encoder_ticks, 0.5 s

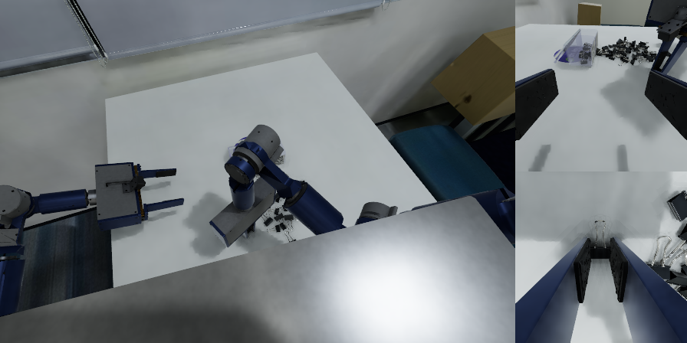R joints -74 109 49 -94 -4 119 12, 327 -38 13, 0 0 -100, 52 -86 0, 18. L joints -94 -86 98 -103 -70 81 69, 464 124 85, 11 -93 -35, -99 -12 0, 86. Torso joints 495. Base. Head -14 58. Camera 117 -14 655, 51 -13 -85, -24 -97 0
1205,3288,2601,978,2006,3396,2183,18,981,1069,3165,873,1251,2972,2831,86,495,0,0,2048,1888,2708

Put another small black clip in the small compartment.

1214,3291,2602,971,2006,3416,2182,8,981,1069,3165,873,1251,2972,2831,86,495,0,0,2048,1889,2707
